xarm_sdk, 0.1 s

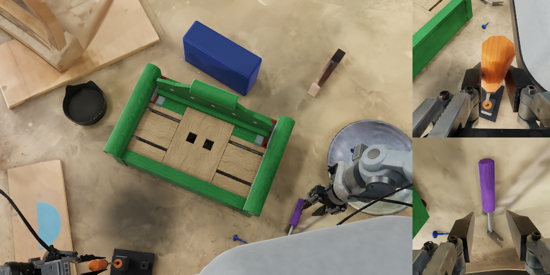R 171 -236 73, -15 37 -92, -57 -79 -23, 35. L 137 276 288, 0 -76 -65, -100 0 0, 22. Camera 109 56 1221, 26 -5 -96, -20 -98 0
right.set_servo_cartesian([170.7, -236.2, 73.4, -166.2, 19.4, -31.3])
right.set_gripper_position(295)
left.set_servo_cartesian([136.6, 275.8, 287.8, -179.8, -49.3, -90.2])
left.set_gripper_position(184)

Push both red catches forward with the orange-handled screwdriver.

right.set_servo_cartesian([170.9, -236.2, 73.7, -166.2, 19.3, -31.3])
right.set_gripper_position(289)
left.set_servo_cartesian([135.3, 277.1, 275.6, -180.0, -49.3, -90.1])
left.set_gripper_position(70)
